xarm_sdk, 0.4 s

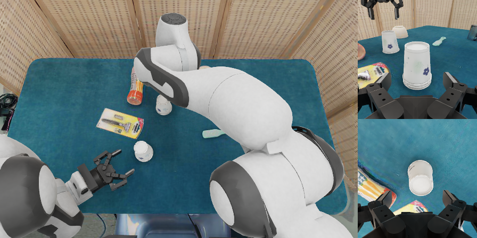R 639 50 133, -14 15 -98, -76 -65 0, 85. L 370 180 65, 60 -75 -27, -78 -63 1, 84. Camera 220 -22 889, 37 0 -93, 2 -100 0
right.set_servo_cartesian([639.5, 49.6, 132.7, 179.8, 11.8, -49.4])
right.set_gripper_position(847)
left.set_servo_cartesian([370.3, 180.4, 64.9, 177.6, -74.2, -48.7])
left.set_gripper_position(844)

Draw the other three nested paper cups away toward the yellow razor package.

right.set_servo_cartesian([628.3, 48.2, 137.7, 179.0, 13.0, -50.6])
right.set_gripper_position(848)
left.set_servo_cartesian([370.3, 180.2, 61.0, 177.1, -73.9, -48.6])
left.set_gripper_position(845)
